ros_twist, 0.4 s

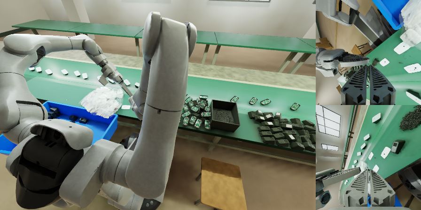R 464 77 155, 61 55 -56, -31 -49 -82, 4. L 486 103 189, -9 -65 -76, 56 60 -57, 8. Camera -82 -273 751, 67 21 -71, 30 -95 1

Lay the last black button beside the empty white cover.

right_twist: {linear: {x: -0.013, y: 0.011, z: 0.007}, angular: {x: -0.10, y: -0.07, z: 0.17}}
right_gripper: {position: 0.001}
left_twist: {linear: {x: 0.000, y: 0.000, z: 0.000}, angular: {x: 0.00, y: 0.00, z: 0.00}}
left_gripper: {position: 0.009}
